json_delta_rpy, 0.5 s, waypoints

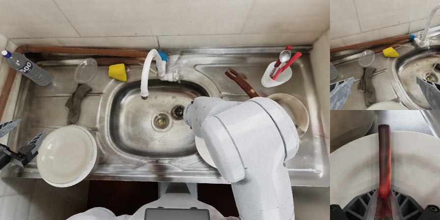R 264 -222 24, -17 -58 -80, -96 28 0, 13. L 253 403 285, 76 -29 -58, -37 -93 -1, 83. Camera 157 1 837, 26 5 -97, 0 -100 -6

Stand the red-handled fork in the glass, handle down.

{"right": {"position": {"x": 1.6, "y": 4.0, "z": 14.0}, "grip": 0.00}}
